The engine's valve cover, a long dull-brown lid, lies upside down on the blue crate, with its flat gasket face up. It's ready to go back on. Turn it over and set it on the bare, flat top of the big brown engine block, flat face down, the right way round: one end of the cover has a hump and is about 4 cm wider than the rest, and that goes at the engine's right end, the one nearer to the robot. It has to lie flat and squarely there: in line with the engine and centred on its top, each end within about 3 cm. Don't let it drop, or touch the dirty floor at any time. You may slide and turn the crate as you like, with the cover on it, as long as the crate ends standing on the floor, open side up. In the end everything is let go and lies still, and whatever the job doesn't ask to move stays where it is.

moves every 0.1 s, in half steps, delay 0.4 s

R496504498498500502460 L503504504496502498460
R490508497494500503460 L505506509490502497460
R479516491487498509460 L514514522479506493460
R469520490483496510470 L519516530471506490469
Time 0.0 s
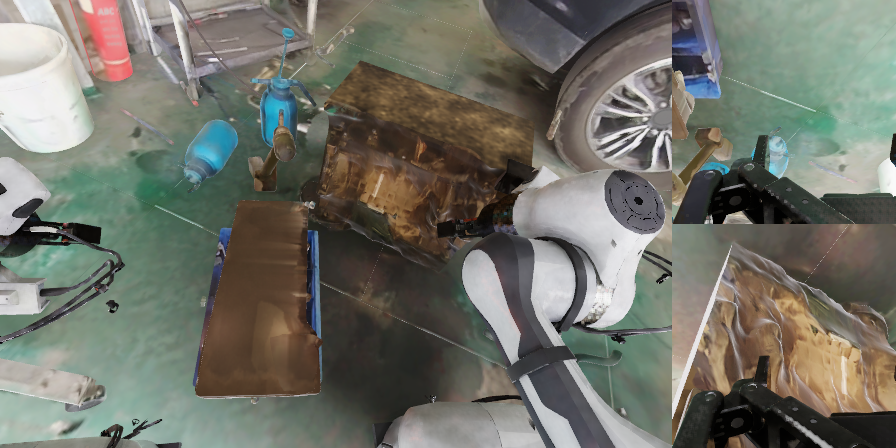C553 R582630348498587549401504488088e578589197 L402635329496588547400501491088e425590182

R459528485480496512479 L527526544465508488479
R452536482478496512490 L530530550465508488489
R469524490487498507500 L520518533481506494500
R469524492489500507500 L519518530483504494500
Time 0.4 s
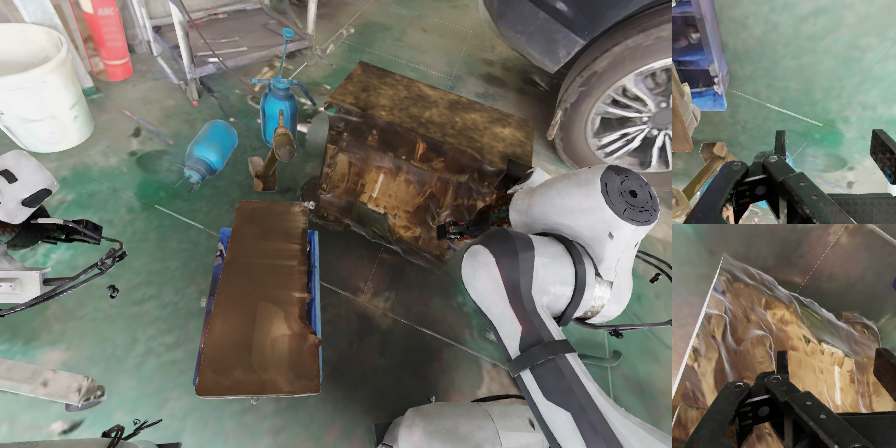C553 R579633346494590544401500487060e579588198 L404637332500593537400503493060e423583189

R457536485487498509500 L525528525477506491500
R457538485487496509500 L526532537477506491500
R461538489487498507500 L525534545479504493500
R459544487487498509500 L524534531479506491500
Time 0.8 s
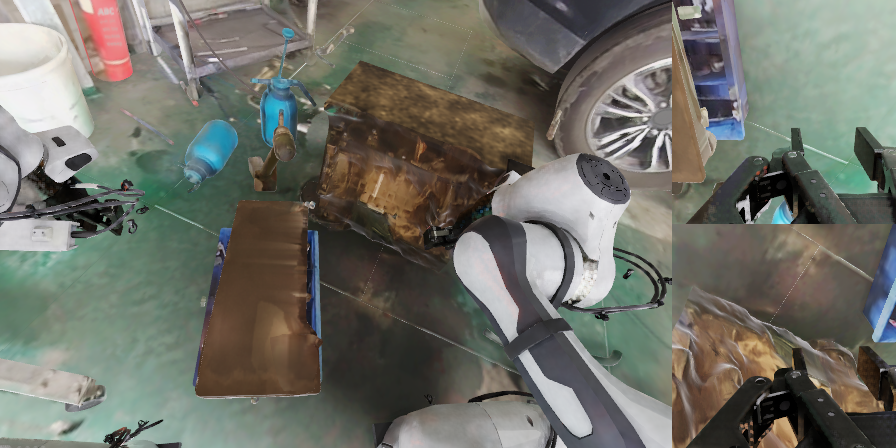C553 R571639343487594532401492486044e582584202 L409643340508598518400509497043e418569211

R457550487487498509500 L524538533477506491500
R459550489487500509500 L527544544477506493500
R459550485485498508500 L528542538477506491500
R457550489487498509500 L526540535477504491500
